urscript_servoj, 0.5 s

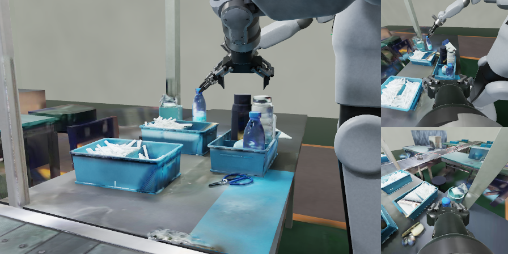R joints -147 -29 82 65 82 -9 -37, 662 -412 207, 60 46 -65, 60 -80 0, 35. L joints 122 -14 -77 -130 -47 27 54, 299 148 274, 17 -75 -64, -98 -21 -1, 100. Camera 52 1022 352, 41 -89 -20, -91 -41 0
servoj([-2.5670, -0.5108, 1.4344, 1.1258, 1.4307, -0.1499, -0.6419]) # right
rq_move(168) # right
servoj([2.1215, -0.2434, -1.3472, -2.2738, -0.8186, 0.4714, 0.9390]) # left
rq_move(4) # left

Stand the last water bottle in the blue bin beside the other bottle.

servoj([-2.3349, -0.4124, 1.4510, 1.3682, 1.3609, -0.3448, -0.6390]) # right
rq_move(255) # right
rq_move(5) # left
